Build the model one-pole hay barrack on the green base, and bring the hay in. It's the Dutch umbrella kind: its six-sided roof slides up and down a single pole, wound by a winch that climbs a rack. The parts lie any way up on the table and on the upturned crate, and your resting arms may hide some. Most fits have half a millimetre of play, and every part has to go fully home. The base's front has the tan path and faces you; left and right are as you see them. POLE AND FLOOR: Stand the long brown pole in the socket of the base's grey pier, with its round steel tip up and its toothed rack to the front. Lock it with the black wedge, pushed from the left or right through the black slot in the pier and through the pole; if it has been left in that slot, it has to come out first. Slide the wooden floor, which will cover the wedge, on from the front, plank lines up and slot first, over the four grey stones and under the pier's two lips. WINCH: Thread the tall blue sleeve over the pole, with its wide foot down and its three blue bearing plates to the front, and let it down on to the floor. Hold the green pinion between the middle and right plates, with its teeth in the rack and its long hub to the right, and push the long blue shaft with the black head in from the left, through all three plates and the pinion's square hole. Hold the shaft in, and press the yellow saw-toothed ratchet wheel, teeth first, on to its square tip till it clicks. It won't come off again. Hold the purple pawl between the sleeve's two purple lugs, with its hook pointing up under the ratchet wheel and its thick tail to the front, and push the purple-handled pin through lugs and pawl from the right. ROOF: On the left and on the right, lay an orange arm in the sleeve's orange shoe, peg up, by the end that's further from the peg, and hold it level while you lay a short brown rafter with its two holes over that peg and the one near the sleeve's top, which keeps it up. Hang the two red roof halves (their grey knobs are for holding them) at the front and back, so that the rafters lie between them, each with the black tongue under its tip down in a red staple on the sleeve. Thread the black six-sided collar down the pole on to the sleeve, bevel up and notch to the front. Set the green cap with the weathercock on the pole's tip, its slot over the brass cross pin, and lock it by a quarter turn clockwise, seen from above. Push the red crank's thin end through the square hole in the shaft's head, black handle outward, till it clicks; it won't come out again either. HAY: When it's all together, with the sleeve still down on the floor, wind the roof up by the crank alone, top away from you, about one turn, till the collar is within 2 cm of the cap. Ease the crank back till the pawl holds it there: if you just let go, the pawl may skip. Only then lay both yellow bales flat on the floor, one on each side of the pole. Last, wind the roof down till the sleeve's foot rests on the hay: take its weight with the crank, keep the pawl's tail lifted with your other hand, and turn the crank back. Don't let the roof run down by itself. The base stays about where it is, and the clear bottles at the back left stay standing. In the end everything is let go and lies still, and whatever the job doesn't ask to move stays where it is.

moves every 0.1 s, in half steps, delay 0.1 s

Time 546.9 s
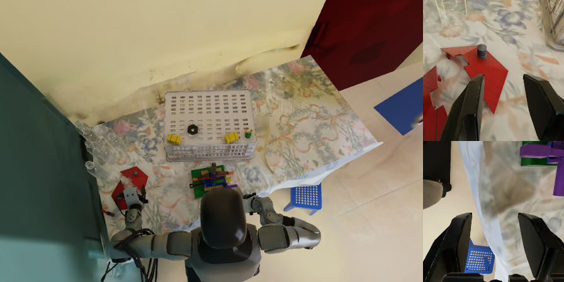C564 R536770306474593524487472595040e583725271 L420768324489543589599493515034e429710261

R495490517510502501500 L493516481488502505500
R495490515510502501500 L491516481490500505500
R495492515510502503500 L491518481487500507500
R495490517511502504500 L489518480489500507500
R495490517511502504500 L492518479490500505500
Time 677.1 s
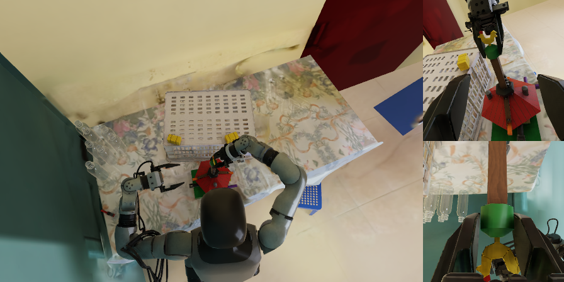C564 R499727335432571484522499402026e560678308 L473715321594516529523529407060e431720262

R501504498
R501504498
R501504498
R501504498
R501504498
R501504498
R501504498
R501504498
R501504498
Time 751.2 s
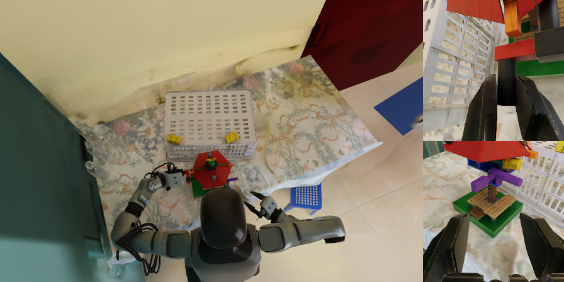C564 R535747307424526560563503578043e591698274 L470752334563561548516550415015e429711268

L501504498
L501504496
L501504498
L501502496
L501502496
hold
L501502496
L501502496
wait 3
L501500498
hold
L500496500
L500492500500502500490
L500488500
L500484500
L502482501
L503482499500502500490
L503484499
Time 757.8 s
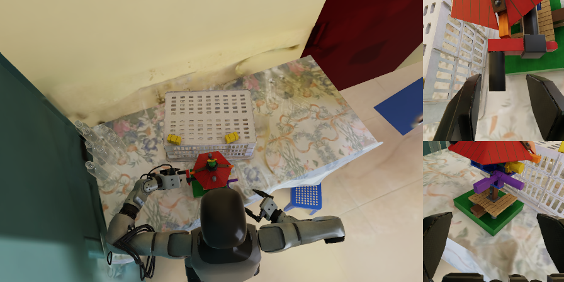C564 R535748306423526559560498580076e591699274 L467746330563564545513548413040e428701266

R494506494517490493500 L483474493509504505500
R494506492518488491500 L478472489508506507500
R494506492518488491500 L482472490508508507500
R491504495524482489500 L488482498517512514500
R487502496531478487500 L492494504523518522500
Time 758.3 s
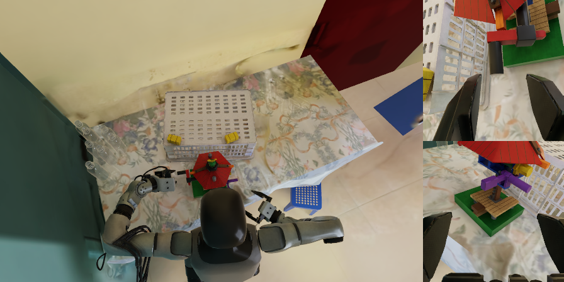C564 R534749305420524555553485583076e591700274 L463742327561565545507553415040e429694265

R485496500538474487500 L489506507526522531500
R484492503540472487500 L487508509527522535500
R485490508540472487500 L484508512527522535536
R486488510538472487500 L484508512527522535536
R488486513538472487500 L483506516529520536522
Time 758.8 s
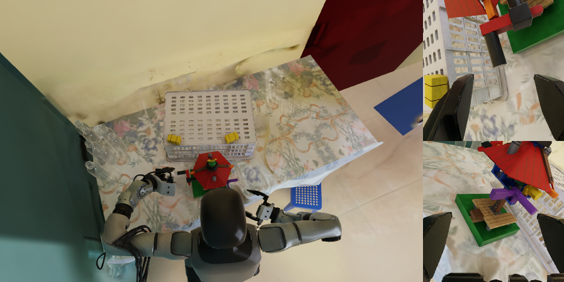C564 R531748305412518544533457584076e590701276 L461744329553569549479566428072e429694265

R487484515538472487500 L478506516528518538500
R487484515536472486500 L480506519529520536500
R489484515536472484500 L481504521529520536500
R490484518536474484500 L480502525529520536500
R492484520537474482500 L478502525529520536500
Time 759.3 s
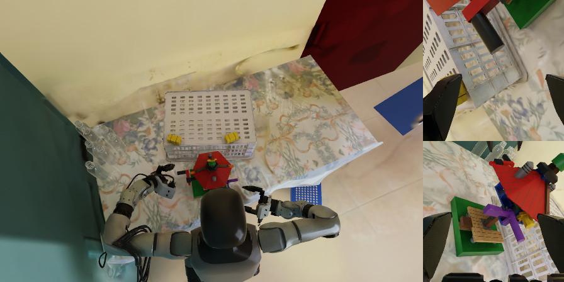C564 R528745308406518528510434575076e590700279 L457745332542571556452570447076e429696265

R493486523536474480500 L477500526529520536500
R494486525536474478500 L477500528529518536500
R496486526536476478500 L478496531531518537500
R496484526536478478500 L477496533531518537500
R498484527534478477500 L479496533529518536500
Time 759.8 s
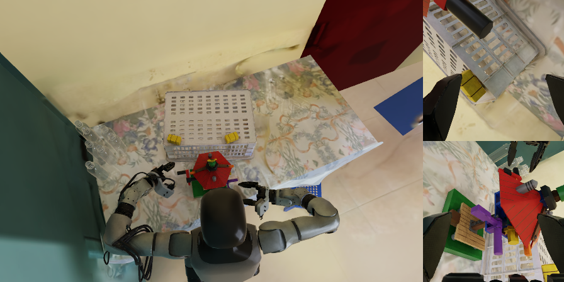C564 R526742311405528514484418555076e589698282 L454745338534567565429564471076e428700266

R499484531537480476500 L479496533529518536500
R500484534535480475500 L482500532527518535500
R504484535535482473500 L485498535527518535500
R502486528526490483500 L488498524518512524500
R502486526524492482500 L489498522518512524500
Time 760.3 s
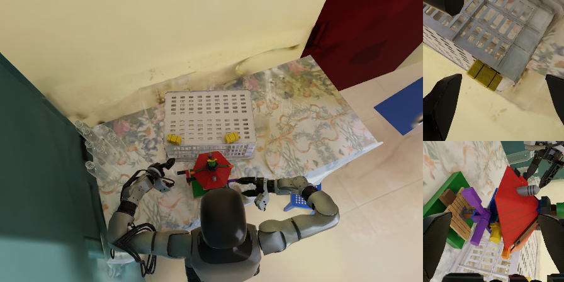C564 R527741316410543508462414532076e588695284 L452745345530560574414550494076e429705268

R503484532529490480500 L492496527521512527500
R503484532526492483500 L492496527518510524500
R504486533526492483500 L494496525518510524500
R506484535527494481500 L497496529520512525500
R503482537526494483500 L500496527520510525500
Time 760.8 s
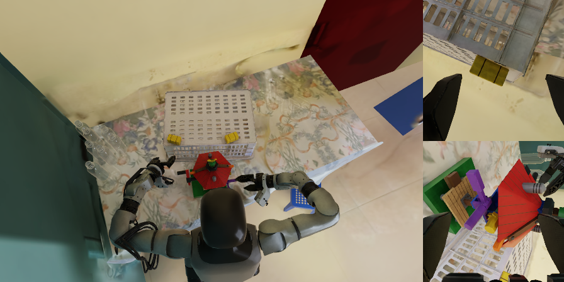C564 R528740320417555508447417515076e587693285 L452744350528555579407536508076e429708270

R505482537526496483500 L499494529520510525500
R507482540527496481500 L501492530520510525500
R507482540527496481500 L503492530520510525500
R506482542529496482500 L505494531520508525500
R505480544529498482500 L507492531520508525500
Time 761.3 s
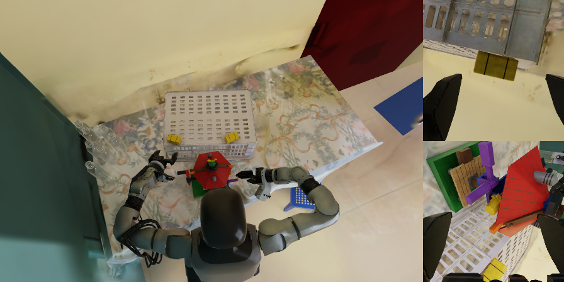C564 R530739326426565514434425501076e587691286 L453744357525548584403518518076e431712274

R505480545529498482500 L509492532520508523500
R505478545528498484500 L506492527517506520500
R505478545528500484500 L506492521514504517500
R507478546528500484500 L507490519512502514500
R503478539523500488500 L503492516509502511500e502488513
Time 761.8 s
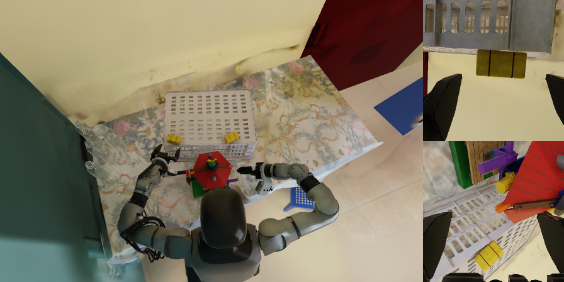C564 R533739333436573524423437488076e586691287 L456743361524542587403504525076e432714277

R501478538522502490500 L501492511506500506500e499482510
R502476542524502489500 L497496503
R502474547528502485500
R502476542524502489500 L499494504
R503476543524502489500 L501494504
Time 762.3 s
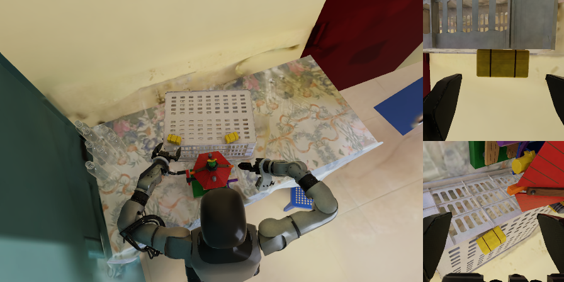C564 R535738339445576534417448482076e585690289 L456743362523541588403501525076e432712278

R503476545524504489500 L499492504
R502472549527504487500 L499492504
R500472546524504489500 L499490504e498484506
R500474546526502489500 L499492504e498482506
R500474548526504489500 L499496504
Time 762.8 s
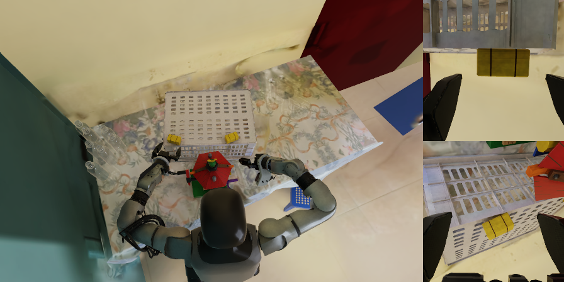C564 R537737345454577544411460477076e584691290 L456742363523540589403501525076e432712279

R501474551528504490500
R500474548526504489500 L497494503
R498476547526504489500 L499490504
R496478547528504490500 L499490504
R495480549530504490500 L496490505
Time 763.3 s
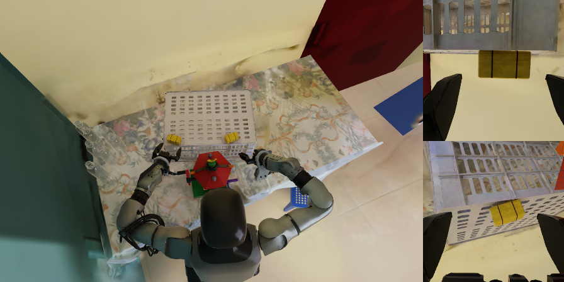C564 R538737353463574556407473475076e583693293 L457743362524541588403501525076e432711279

R496478547528504492500 L496490505
R491484543528502492500 L497490503
R487486542528500492500 L497492503
R484486543530500492500 L497492503
R485484541529500494500 L499492504e500486506
